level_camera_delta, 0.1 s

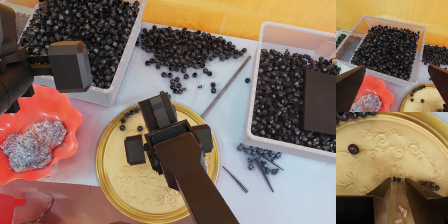R -2 632 156, -5 94 34, 99 0 16, 18. L -197 341 218, -4 65 76, 100 1 5, 86. Camera 657, 0 94 34, 100 0 0

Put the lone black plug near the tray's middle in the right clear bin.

R499506501500499500500 L500500500
